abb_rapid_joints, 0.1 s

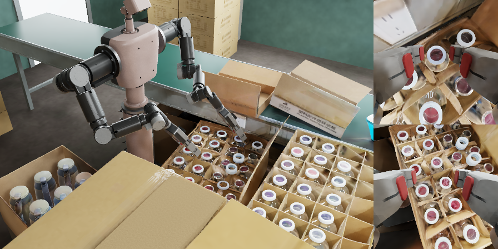R joints -60 85 -144 88 -140 69 -21, 370 -11 114, 15 55 -82, 96 -27 -1, 106. L joints -114 -111 147 -52 21 98 -118, 482 351 30, 28 47 -84, 85 -52 -1, 73. Camera 1226 -1293 1319, -47 68 -56, 83 56 0
T_ROB_R: MoveAbsJ [-60.1,84.5,-144.3,87.9,-140.3,68.7,-21.3], vmax, fine, tool0;
T_ROB_R: g_MoveTo 106.0;
T_ROB_L: MoveAbsJ [-113.7,-111.5,147.3,-52.4,20.6,98.4,-117.8], vmax, fine, tool0;
T_ROB_L: g_MoveTo 72.7;

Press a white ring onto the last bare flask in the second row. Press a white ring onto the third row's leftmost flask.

T_ROB_R: g_MoveTo 105.7;
T_ROB_L: MoveAbsJ [-113.7,-111.1,147.4,-60.2,20.8,104.6,-114.8], vmax, fine, tool0;
T_ROB_L: g_MoveTo 105.7;
